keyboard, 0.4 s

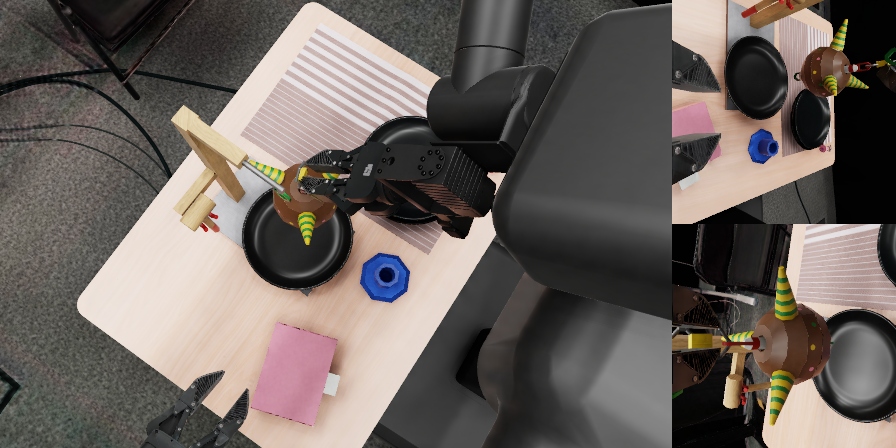R -33 736 220, -64 72 27, -37 2 -93, 19. L -149 805 -67, 47 58 66, 81 1 -58, 39. Camera 1058, 0 98 21, 100 0 0

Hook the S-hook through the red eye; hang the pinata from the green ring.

R> a6 r2 w1 e1 x19
